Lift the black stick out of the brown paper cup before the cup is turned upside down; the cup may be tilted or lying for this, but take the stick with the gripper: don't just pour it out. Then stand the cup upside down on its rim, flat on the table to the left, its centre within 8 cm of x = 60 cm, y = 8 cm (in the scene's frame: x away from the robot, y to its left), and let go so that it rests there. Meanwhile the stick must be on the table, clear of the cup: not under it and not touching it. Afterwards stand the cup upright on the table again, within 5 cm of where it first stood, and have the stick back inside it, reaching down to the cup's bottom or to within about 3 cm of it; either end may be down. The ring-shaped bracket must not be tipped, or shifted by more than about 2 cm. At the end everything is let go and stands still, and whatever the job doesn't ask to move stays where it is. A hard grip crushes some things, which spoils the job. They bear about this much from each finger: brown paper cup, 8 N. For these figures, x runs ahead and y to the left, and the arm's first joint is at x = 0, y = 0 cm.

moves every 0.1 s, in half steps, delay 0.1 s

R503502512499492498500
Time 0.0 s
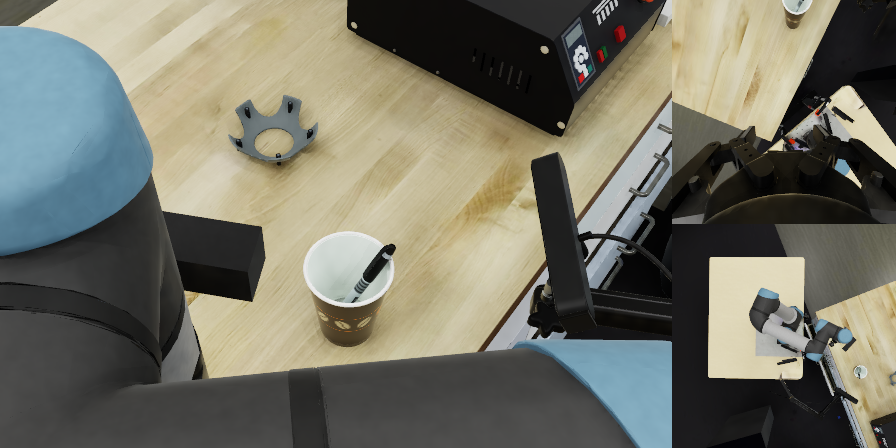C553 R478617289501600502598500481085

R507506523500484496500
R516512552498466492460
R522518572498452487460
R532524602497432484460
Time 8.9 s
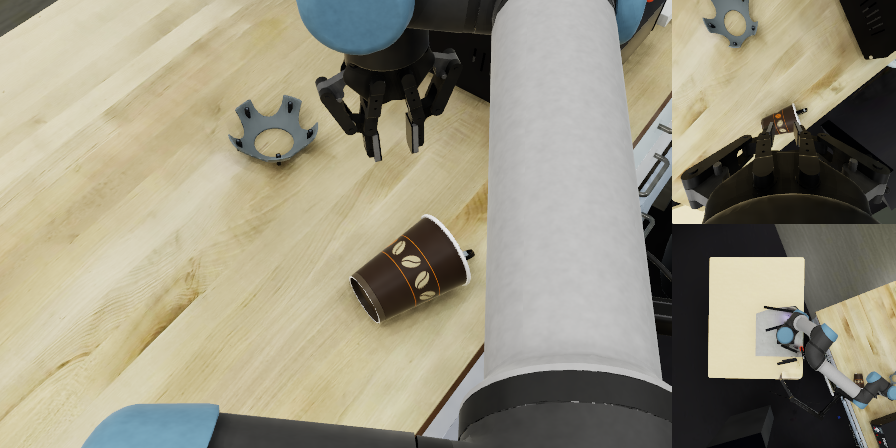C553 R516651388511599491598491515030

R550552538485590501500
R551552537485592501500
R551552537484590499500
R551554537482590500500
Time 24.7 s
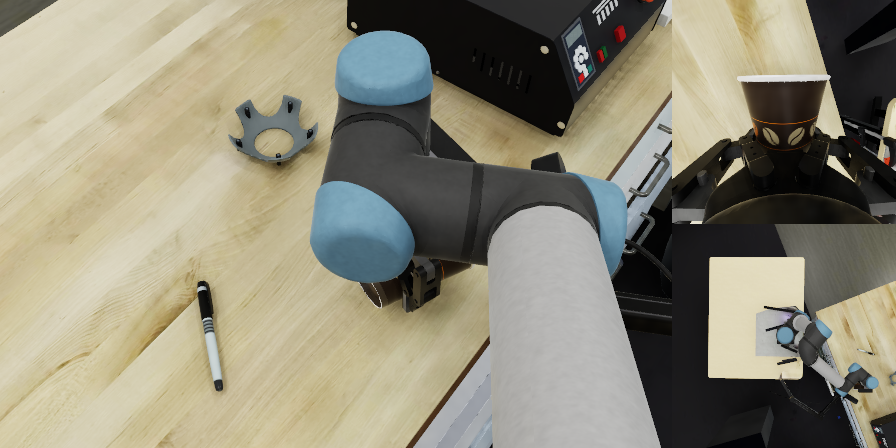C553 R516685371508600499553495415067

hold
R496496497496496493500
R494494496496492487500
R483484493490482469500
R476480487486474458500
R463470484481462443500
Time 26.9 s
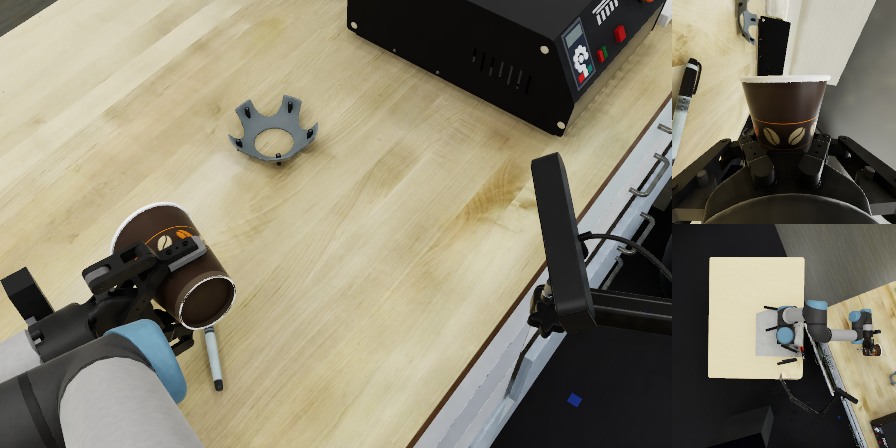C553 R470660357580490560479403512067

R430490480463456438500
R431494482462456436500
R431494482462456436500
R429498481463454438500
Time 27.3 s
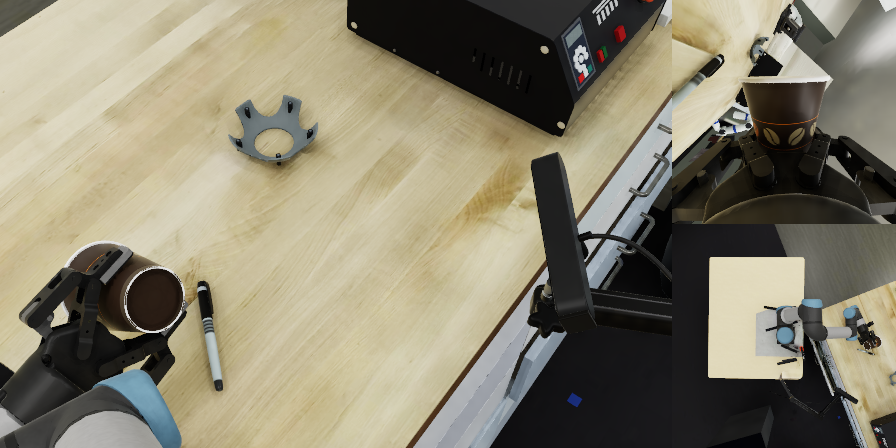C553 R458658354553480582439423520067

R426500480463452438500
R424504477467450441500
R422506476468448440500
R422510476472446442500
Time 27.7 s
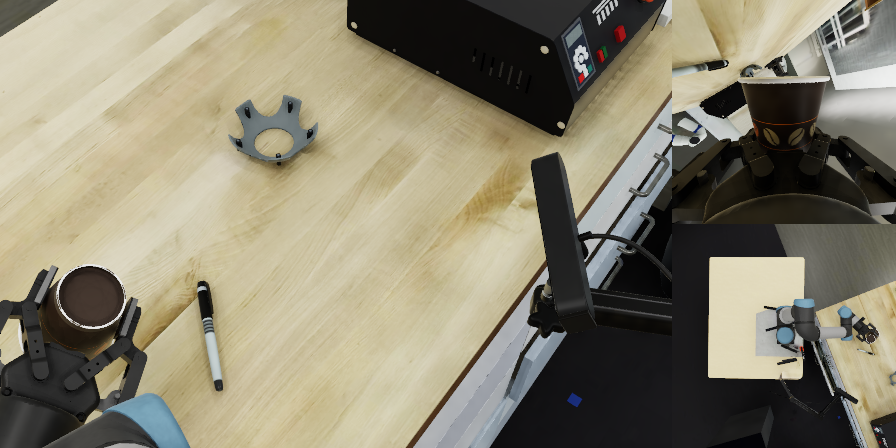C553 R444657351518486597411457510067

R422512476474444442500
R432516475480446450500
R441518475484450454500
R460516482490464469500
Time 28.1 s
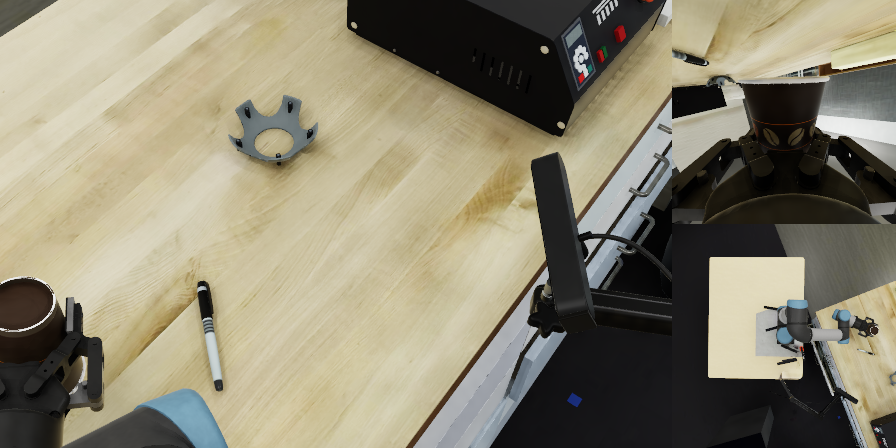C553 R431659347485499599402486485067

R472512487494476478500
R488506495498490492500
R497504499
hold
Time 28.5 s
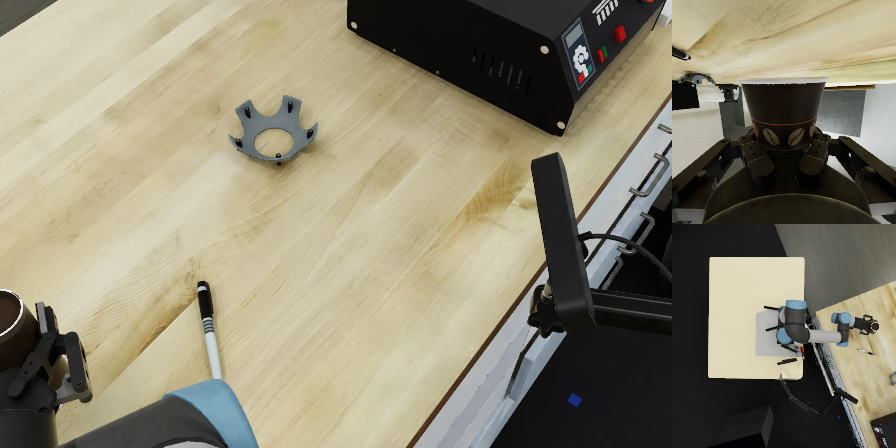C553 R425661344468507594405500467067

R504502500
R502504499
R502504499
R502504499
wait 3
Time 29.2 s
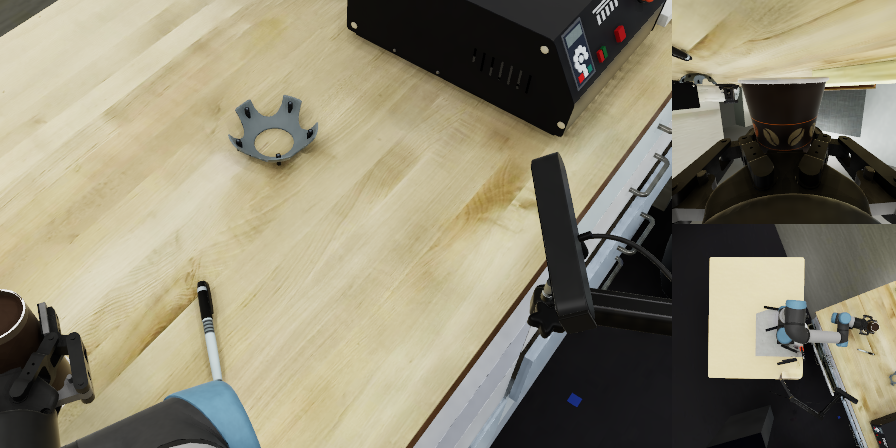C553 R425661344468507594405500468067

hold
R500508500
R500516500
R500534500
R500548500
R500556500
R500554500
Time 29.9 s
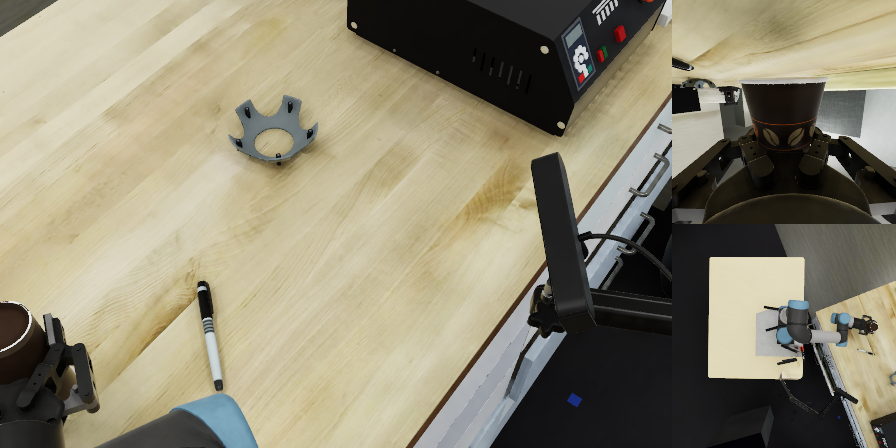C553 R425667344468507594405500468067

R500542500
R500532500
R500518500
R500512500
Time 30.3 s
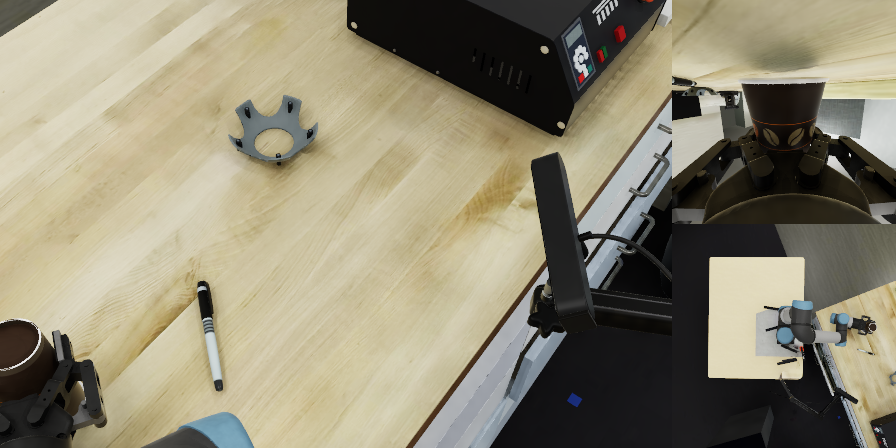C553 R425673344468507594405500468067

R500506500500500500518
R500506500500500500518
R500504500499500498518
R500504500499500498506
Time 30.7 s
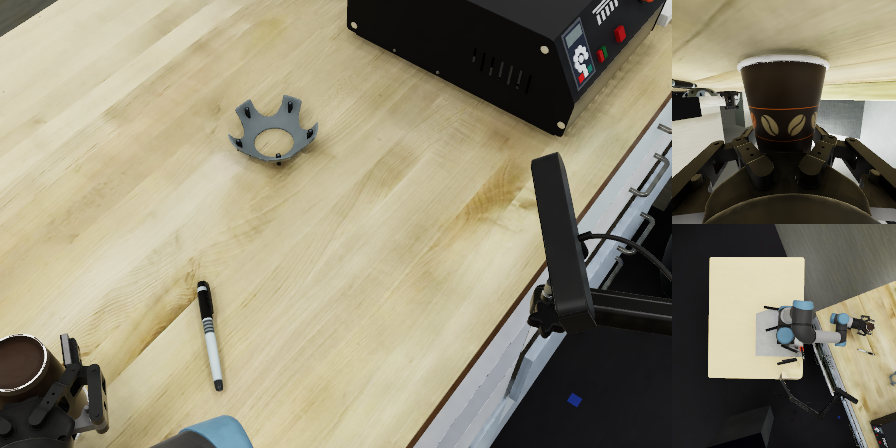C553 R425674344468507594405500468082

hold
hold
hold
hold
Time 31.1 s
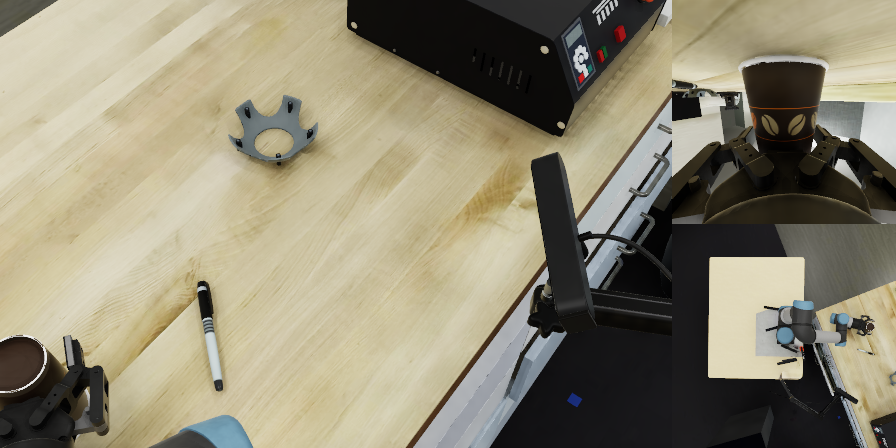C553 R425675344468507594405500468085

R501500497
R502500495
R506500484
R507498477
R512498461
R516498450
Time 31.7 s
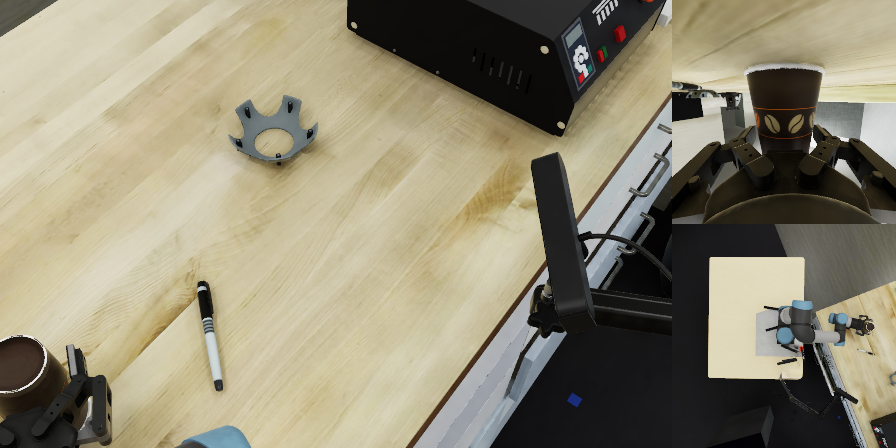C553 R426675341468508594405501468085

R519500439
R519500438
R514500451
R509498464
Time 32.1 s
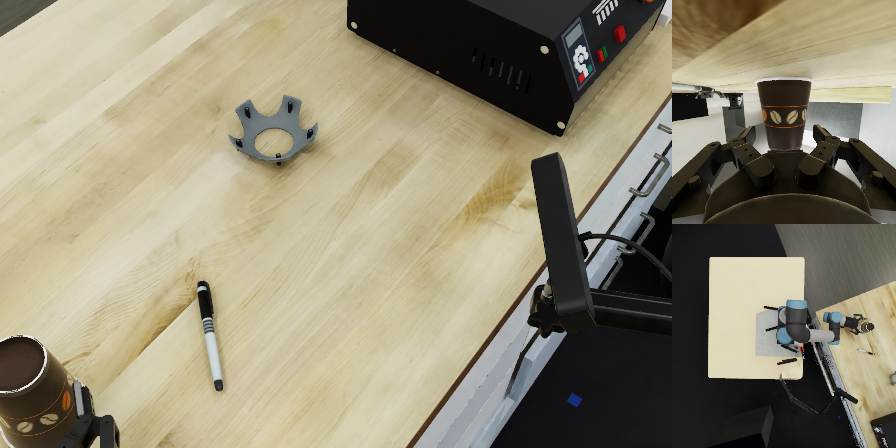C553 R430676331468508594405501468085

R504496485
R500496491
R499496498
R499496498
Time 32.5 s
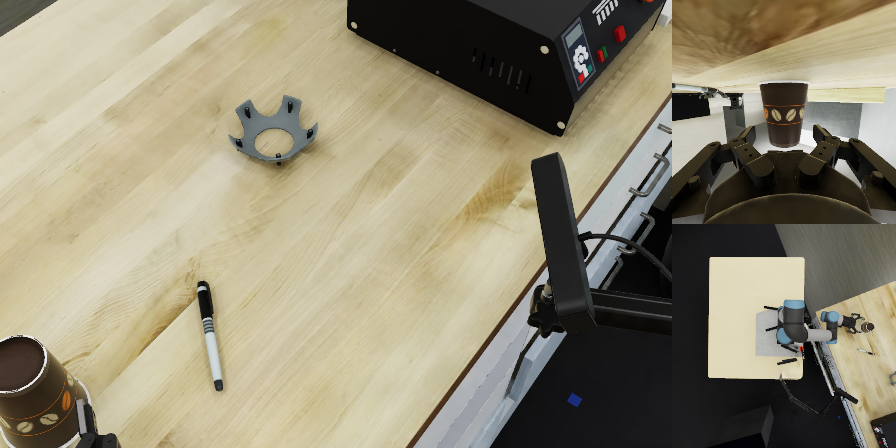C553 R431676328468508594405501468085

R500496500
R499496498
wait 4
R496498511498500501500
R494498519496500500500
R486498540
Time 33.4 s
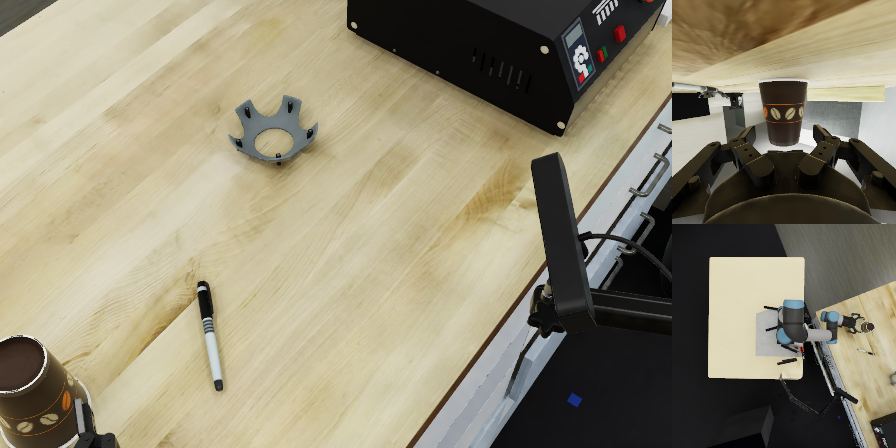C553 R431676328468507594405500468085

R483502553495500498500
R481506561
R483508557
R486508545
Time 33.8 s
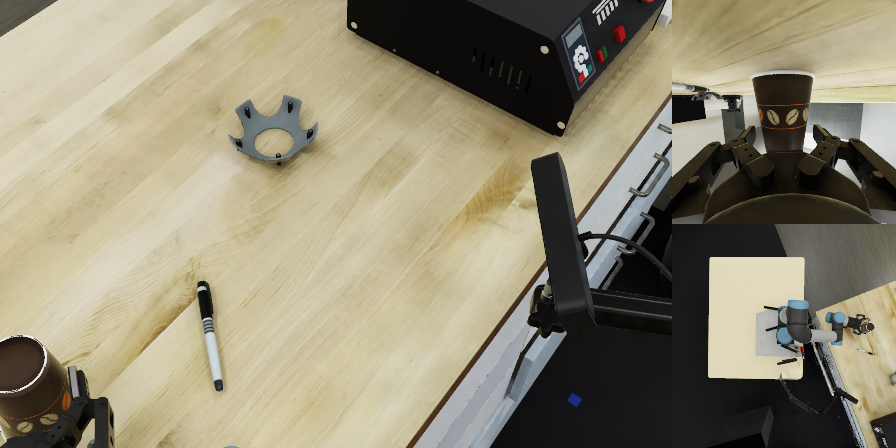C553 R427675337468510594405500468085

R491506536
R494504521
R496504515
R497504508
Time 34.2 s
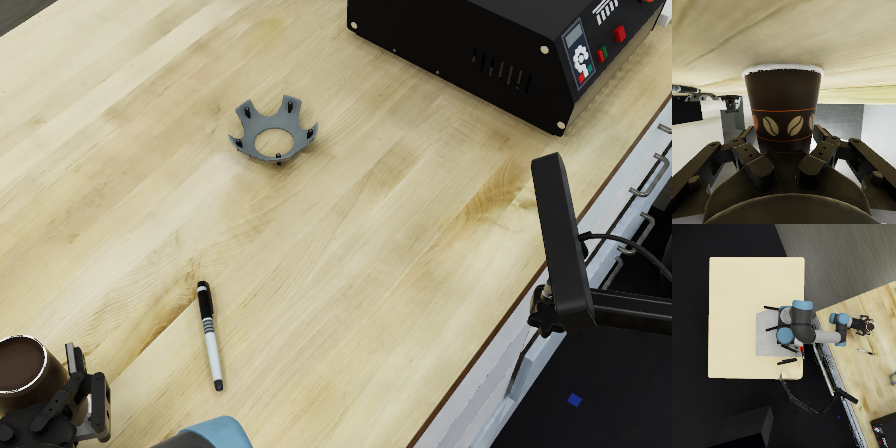C553 R426676343468510594405500468085

R498504505
R501502502
R501502502
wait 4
R501502502500500500482
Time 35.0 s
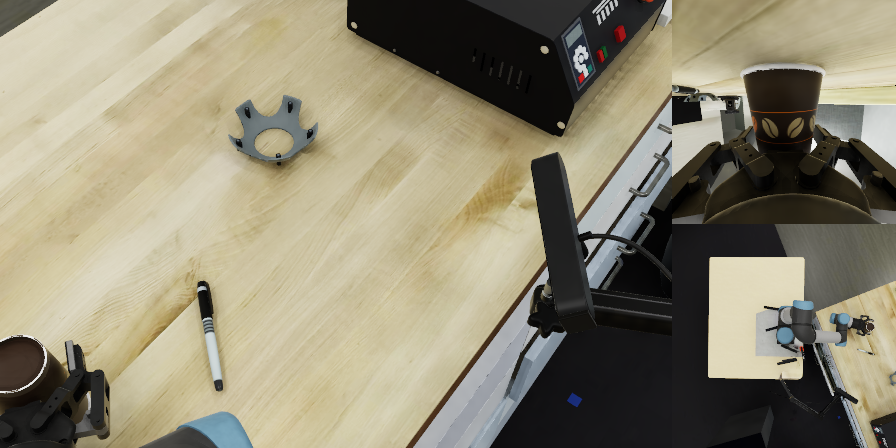C553 R425676343468510594405500468085

R501502502500500500482
R500500500500500500482
hold
hold
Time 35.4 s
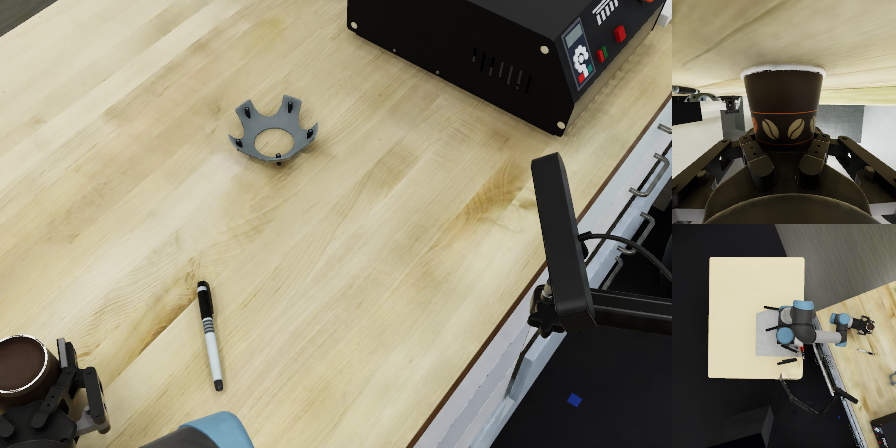C553 R426676344468510594405500468067

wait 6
R500484500
R500470500
R500458500
R500458500
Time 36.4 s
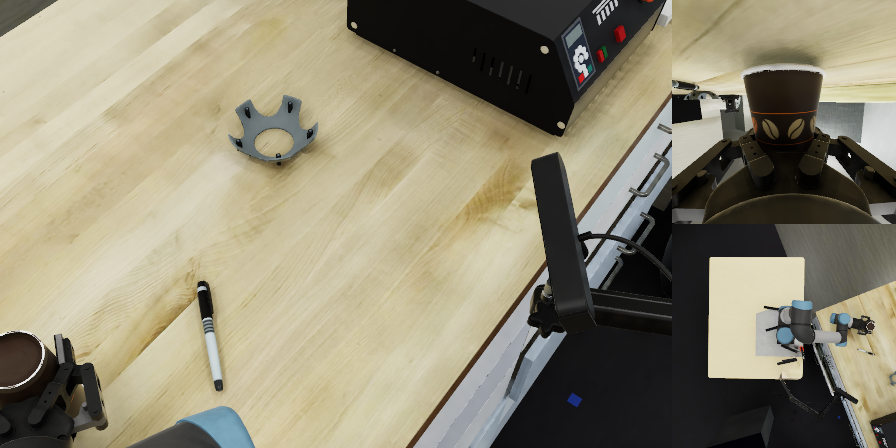C553 R426673344468511594405500468067

R500470500
R499486503
hold
hold
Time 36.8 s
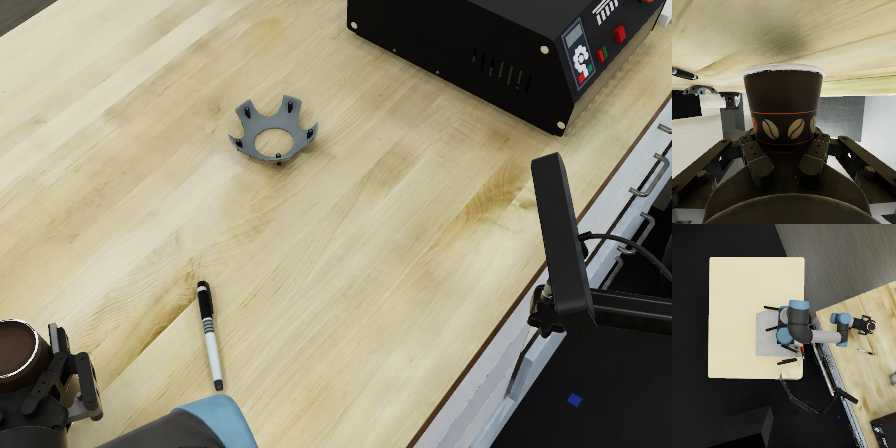C553 R425669344468511594405500468067

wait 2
R508498503497502508500
R516496506494504516500
R535492512489510537500
R548490517485516552500
R567486523480522570500
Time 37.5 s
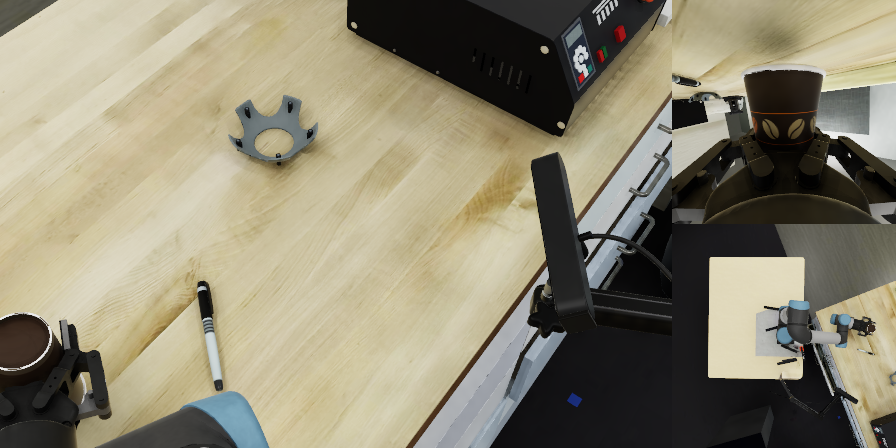C553 R429668345470510595405485471067

R577484525479524579500
R583486529478524587500
R582488527479524588500
R582494527481524589500
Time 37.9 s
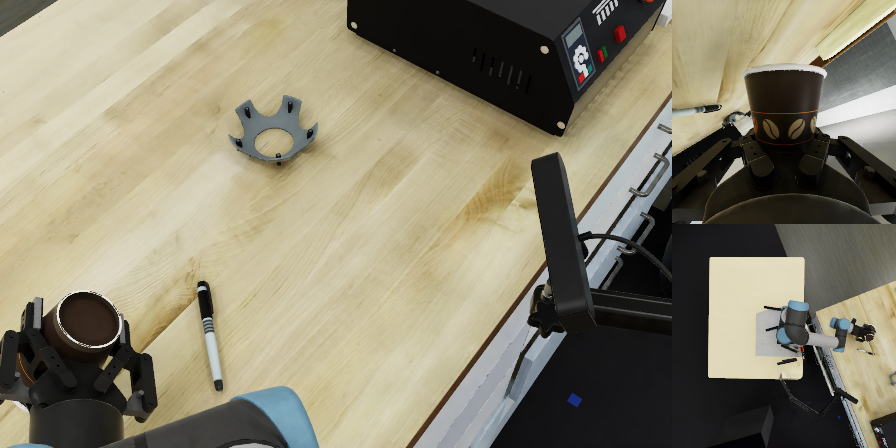C553 R442665350479510597422439489067

R584498526483524588500
R584504526486526589500
R582506527487526588500
R582510527490526589500
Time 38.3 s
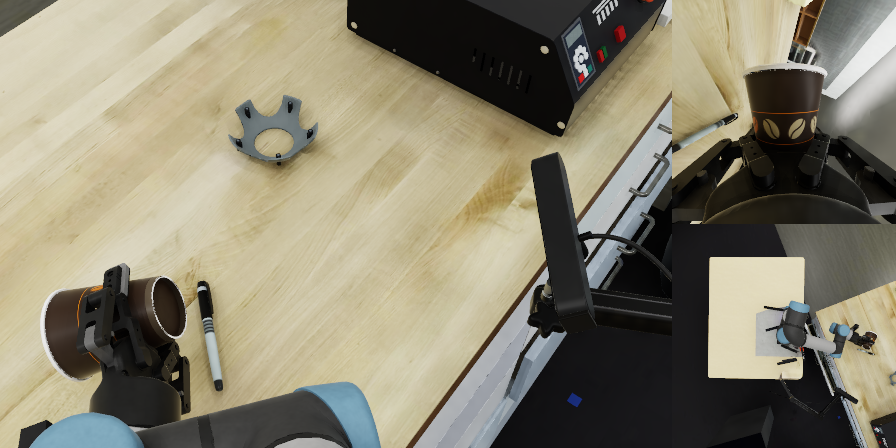C553 R456664355488511599466406506067

R582510527492524588500
R584514526495524589500
R581516525496526589500
R581520525499526589500
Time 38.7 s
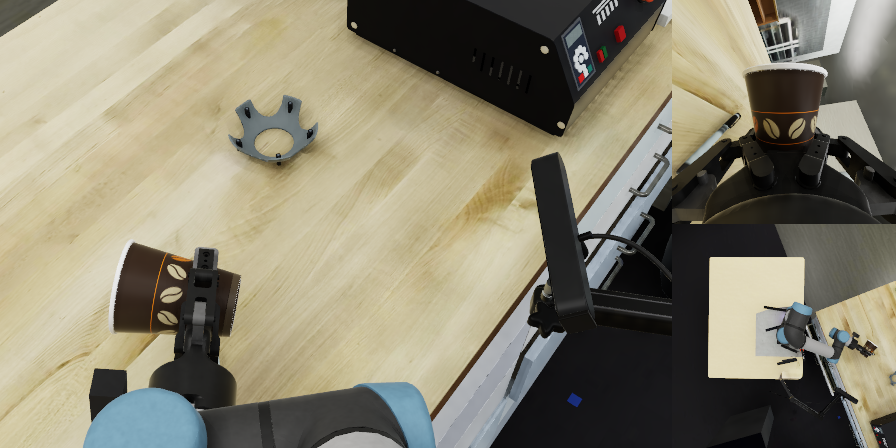C553 R471666360498511599523403511067

R581522525499526589500
R584528526502526590500
R582532527504526589500
R582538527507526588500
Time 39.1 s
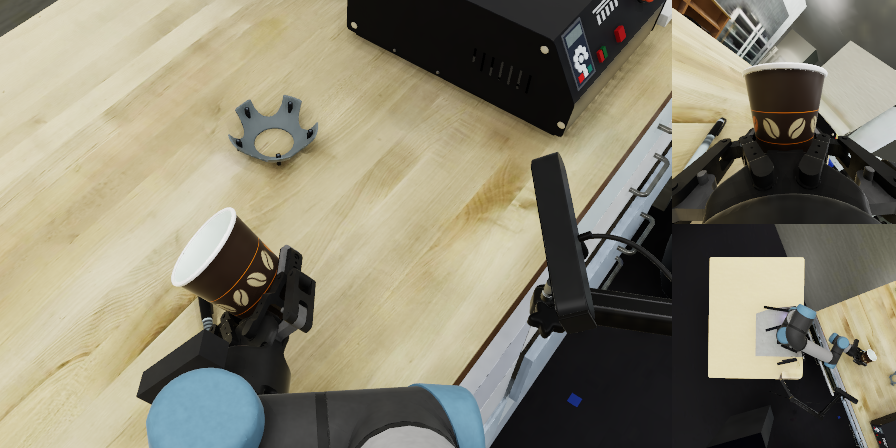C553 R485669365507512599572431503067

R582542527509526587500
R577548525509526582500
R569550522508524576500
R550548516507518555500
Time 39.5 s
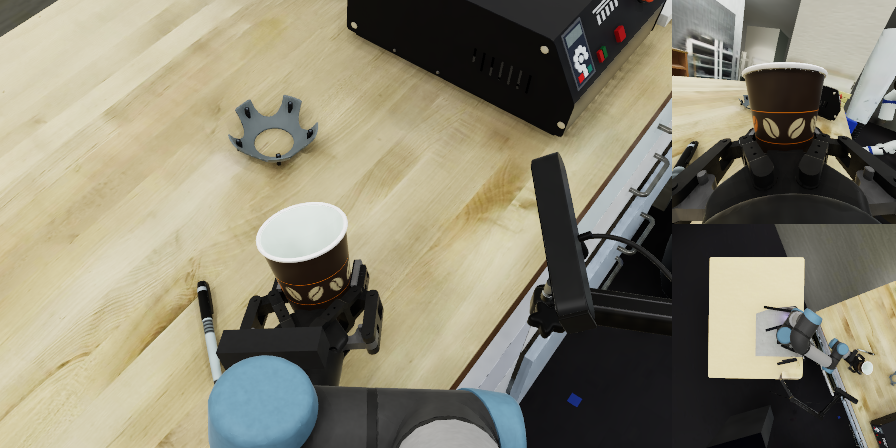C553 R499677370517513598597478487067

R537546511505512538500
R518540505502506517500
R510534502499502507500
R504522498
